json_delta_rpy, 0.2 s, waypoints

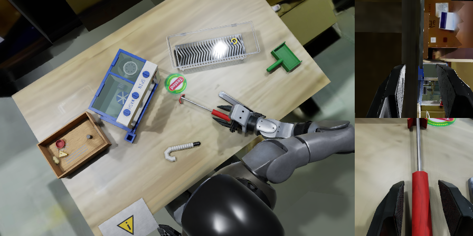R 143 -211 17, 86 25 -44, 29 -96 1, 35. L 47 187 3, 99 15 -1, 1 1 100, 31. Camera 149 -13 835, 10 -12 -99, -76 -65 0

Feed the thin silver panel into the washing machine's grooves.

{"right": {"position": {"x": -14.7, "y": -5.9, "z": 15.0}, "rotation": {"roll": 0.1, "pitch": 0.2, "yaw": -0.4}, "grip": 0.44}, "left": {"position": {"x": 16.1, "y": 5.8, "z": 0.0}, "rotation": {"roll": 0.0, "pitch": -0.3, "yaw": 0.0}, "grip": 0.39}}
